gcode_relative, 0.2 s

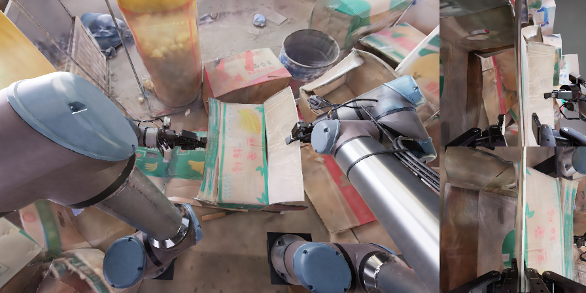R 374 -229 380, 1 58 -82, 3 82 58, 5. L 393 82 306, 0 -98 -18, -4 -18 98, 41. Camera 82 0 945, 42 3 -91, 3 -100 -1

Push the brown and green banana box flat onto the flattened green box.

T1 G91 G1 X0.0 Y0.0 Z0.0 A0.0 B0.0 C0.0 S0.0
T2 G91 G1 X-0.2 Y-11.5 Z-1.8 A0.2 B0.0 C0.0 S39.8
